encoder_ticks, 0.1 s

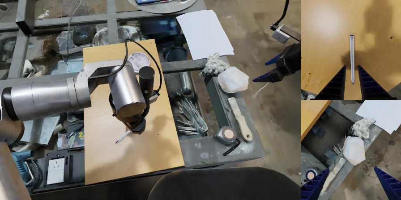R joints -71 -73 30 -62 -98 96 -125, 482 -352 146, 26 41 -88, 70 -70 -12, 103. L joints 78 165 96 -106 99 79 66, 343 103 28, 1 0 -100, -77 -64 -1, 28. Camera 134 45 668, 44 -2 -90, -5 -100 0
1245,1213,2387,1348,928,3135,621,103,2936,3922,3136,845,3179,2952,2798,28

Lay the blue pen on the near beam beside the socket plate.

1245,1213,2387,1348,928,3135,621,103,2950,3927,3127,845,3169,2939,2793,16
